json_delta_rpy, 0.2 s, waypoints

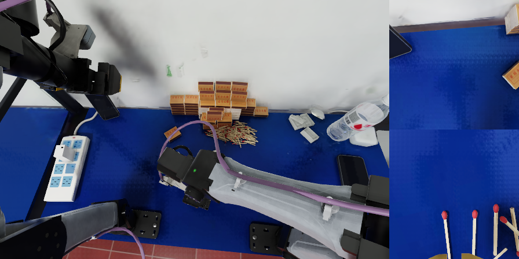R 104 19 49, 2 7 -100, 97 -25 0, 3. L 277 270 303, 47 -2 -88, -3 -100 0, 93. Camera 19 -5 628, 44 9 -89, 11 -99 -5

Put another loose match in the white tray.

{"right": {"position": {"x": -4.0, "y": -0.4, "z": -4.0}, "rotation": {"roll": 0.2, "pitch": -1.0, "yaw": 4.2}, "grip": 0.02}, "left": {"position": {"x": -0.1, "y": -0.1, "z": 0.1}}}
